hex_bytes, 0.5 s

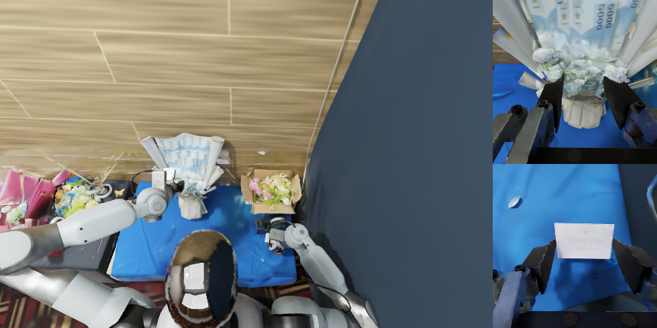R 178 1232 461, -17 95 24, 18 -21 96, 56. L -271 925 621, 3 69 73, 100 0 -3, 40. Camera 1286, 3 79 62, 100 -3 0

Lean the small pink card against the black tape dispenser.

7A487576862D9F9B806F18008008008008008008F9
